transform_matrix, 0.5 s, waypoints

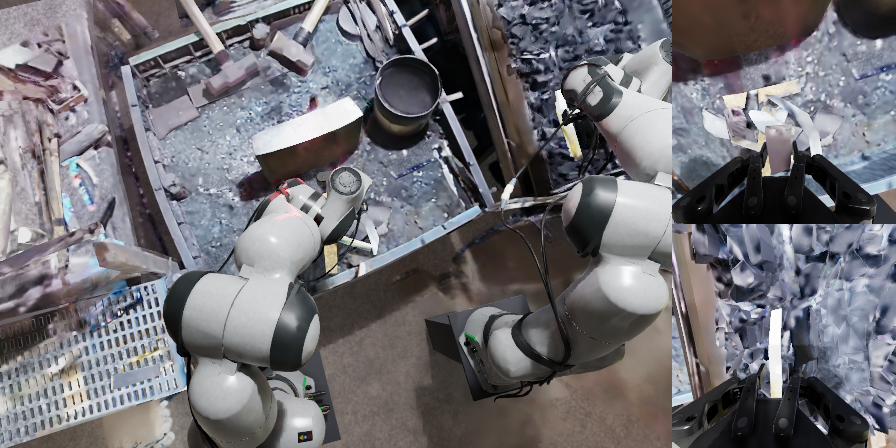R 505 -668 265, 8 -5 -100, -1 -100 5, 40. L 429 12 128, -1 1 -100, -9 -100 -1, 43. Camera 198 92 1304, 18 -5 -98, -25 -97 0
right matrix: 0.997 -0.009 0.077 0.505 -0.006 -0.999 -0.048 -0.668 0.077 0.048 -0.996 0.265; gripper: 0.040
left matrix: 0.996 -0.093 -0.008 0.429 -0.093 -0.996 0.008 0.012 -0.008 -0.007 -1.000 0.128; gripper: 0.043

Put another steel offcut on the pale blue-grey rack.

right matrix: 0.997 0.008 0.071 0.502 0.011 -0.999 -0.041 -0.654 0.071 0.042 -0.997 0.310
left matrix: 1.000 0.013 -0.004 0.416 0.013 -1.000 0.004 0.051 -0.004 -0.004 -1.000 0.152; gripper: 0.015
